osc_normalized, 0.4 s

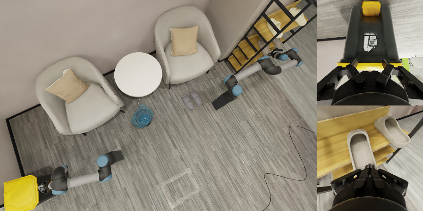R 244 -1618 -65, 58 -33 -75, -50 -86 -1, 1. L 62 1660 -184, 18 89 -41, -98 19 0, 81. Camera -149 265 1869, 22 -11 -97, -46 -89 0

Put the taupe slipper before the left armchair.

[-0.011, 0.011, 0.086, -0.006, 0.005, 0.000, 0.44, 0.000, 0.000, 0.000, 0.000, 0.000, 0.000, -0.89]
